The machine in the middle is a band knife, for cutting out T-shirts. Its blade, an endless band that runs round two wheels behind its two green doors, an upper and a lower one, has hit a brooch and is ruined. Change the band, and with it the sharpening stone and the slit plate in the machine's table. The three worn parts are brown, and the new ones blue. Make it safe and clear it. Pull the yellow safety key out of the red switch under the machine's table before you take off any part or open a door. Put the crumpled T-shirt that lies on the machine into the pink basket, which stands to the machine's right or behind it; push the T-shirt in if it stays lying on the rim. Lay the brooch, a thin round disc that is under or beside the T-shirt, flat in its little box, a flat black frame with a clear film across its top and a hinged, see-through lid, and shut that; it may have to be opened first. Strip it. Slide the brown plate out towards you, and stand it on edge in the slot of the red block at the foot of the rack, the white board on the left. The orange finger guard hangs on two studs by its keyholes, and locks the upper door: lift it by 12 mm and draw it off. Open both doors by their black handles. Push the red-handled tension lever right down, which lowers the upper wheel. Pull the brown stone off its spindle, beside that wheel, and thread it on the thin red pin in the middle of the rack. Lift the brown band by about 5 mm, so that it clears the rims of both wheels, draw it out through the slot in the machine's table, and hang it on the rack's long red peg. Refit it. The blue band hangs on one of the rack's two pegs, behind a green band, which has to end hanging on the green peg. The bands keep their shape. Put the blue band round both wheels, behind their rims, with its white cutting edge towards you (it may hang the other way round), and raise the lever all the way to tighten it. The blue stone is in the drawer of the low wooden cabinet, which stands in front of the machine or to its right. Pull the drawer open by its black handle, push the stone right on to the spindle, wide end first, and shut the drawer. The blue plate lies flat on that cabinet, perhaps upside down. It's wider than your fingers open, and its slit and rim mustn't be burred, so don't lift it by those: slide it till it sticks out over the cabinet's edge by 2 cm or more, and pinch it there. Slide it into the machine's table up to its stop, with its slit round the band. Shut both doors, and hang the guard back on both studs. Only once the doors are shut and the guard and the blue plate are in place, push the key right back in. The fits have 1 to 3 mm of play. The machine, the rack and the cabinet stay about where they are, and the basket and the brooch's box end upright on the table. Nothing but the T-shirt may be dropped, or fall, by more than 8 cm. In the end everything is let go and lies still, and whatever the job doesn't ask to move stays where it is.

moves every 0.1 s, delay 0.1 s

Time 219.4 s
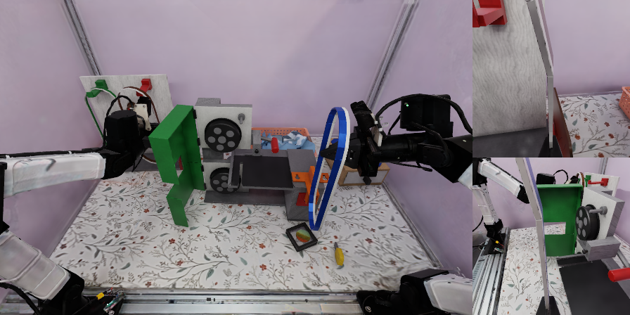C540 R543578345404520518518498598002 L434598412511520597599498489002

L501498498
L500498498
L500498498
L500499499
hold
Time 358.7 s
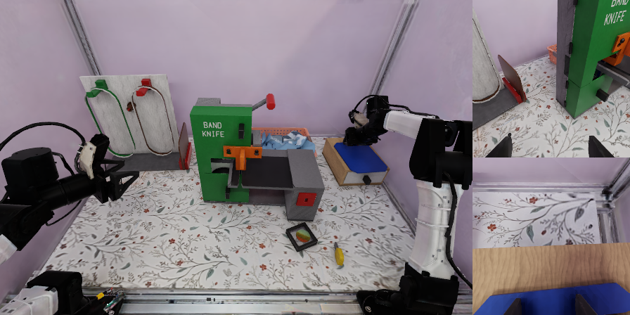C540 R611637438498578562600498506044 L429598359558527577580501440066

R503515489495500500500
R503514491495500500500
R503515491495500500500
R503515491495500500500
R503514491495500500500
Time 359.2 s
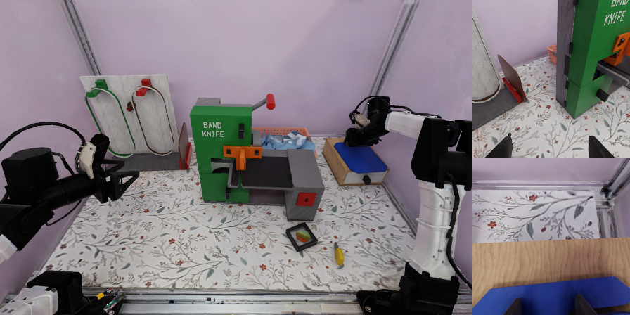C540 R611637437498578562600498506044 L429598359558527577580501440066

R503514492495501500500
R503514492495501499500
R502514492495501499500
R502513492495501499500
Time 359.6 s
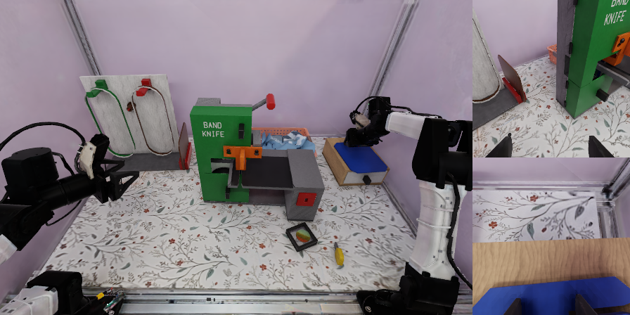C540 R611637437497578563600499506044 L429598359558527577580501440066

R502513492495501499500
R502513493495501499500
R502512494495501499500
R502511494495501499500
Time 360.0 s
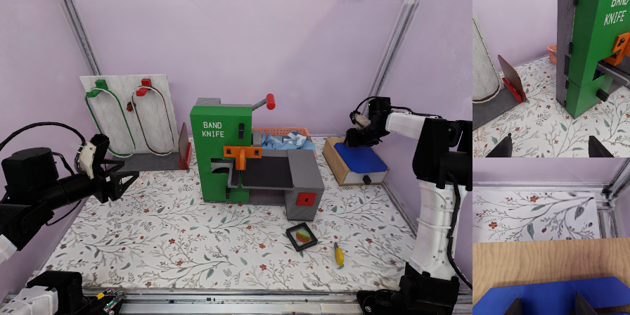C540 R611637437497577563600499506044 L429598359558527577580501440066

R502511494495501499500
R502511494496501499500
R502511494496501499500
R502511494496501500500
R502511494496501500500
R502511494496501499500
R502511494496501499500
R502511494496501500500
R502511494496501500500
R503507497496501500500
R505503500495501500500
R506497501495502499500
R506492504496502499500
R503485508498501500500
R500479511
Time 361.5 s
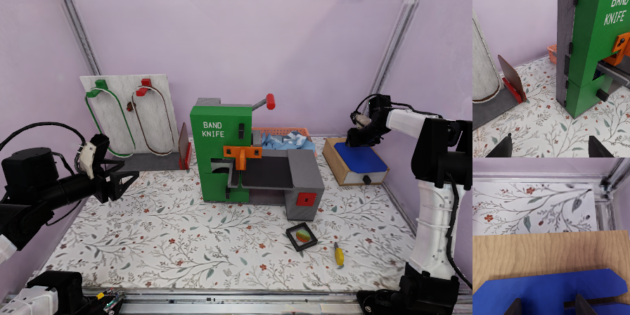C540 R612637435498582558600498506044 L429598359558527577580501440066

R498479519500500501500
R497478526501500501500
R496477529504499501500
R494478530506499501500
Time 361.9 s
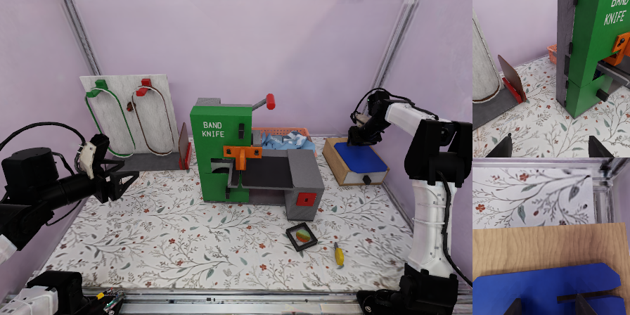C540 R613637434500588548600498505044 L429598359558527577580501440066

R492479528507499502500
R492479531508499501500
R493479531510499501500
R492482528510499502500
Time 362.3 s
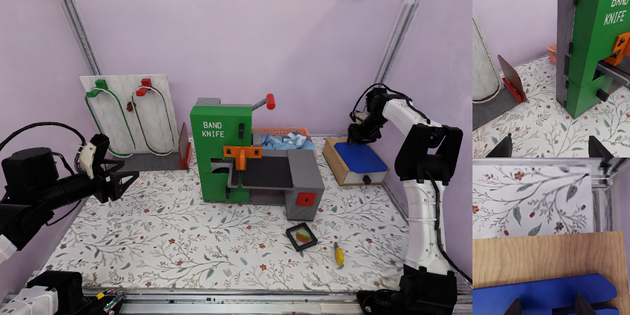C540 R614637437501590543600497504044 L429598359558527577580501440066

R491485526510499502500
R491488526510499502500
R491487526511499502500
R491487526512499501500
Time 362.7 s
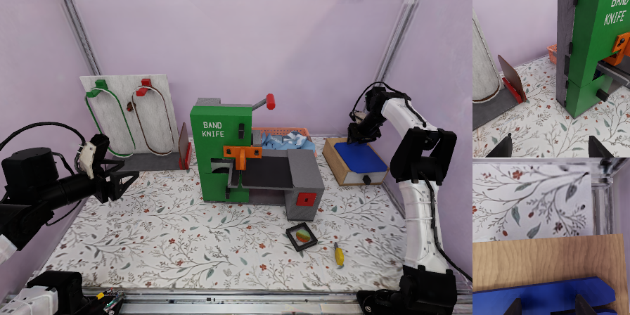C540 R615637437501591541600498504044 L429598359558527577580501440066

R491487526512499501500
R491487526512499501500
R491487526512499501500
R491487526512499501500
R492487525512499501500
R492487525512499501500
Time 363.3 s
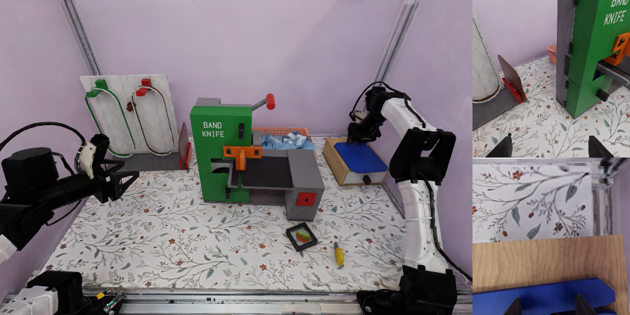C540 R614637438501591542600497504044 L429598359558527577580501440066

R493488521511499502500
R495488517509499502500
R498489512507500502500
R500489507505500502500
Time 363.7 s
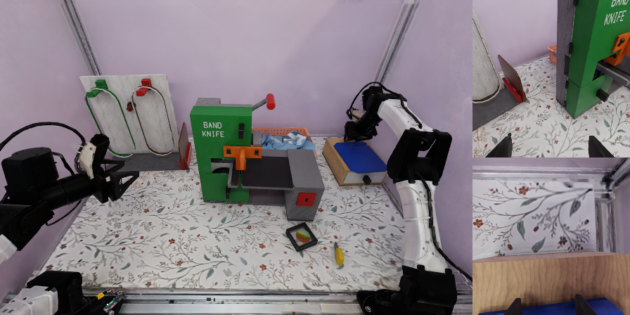C540 R613637442501589546600497505044 L429598359558527577580501440066

R501486505504500501500
R501487502503500501500
R502488501
R501494498
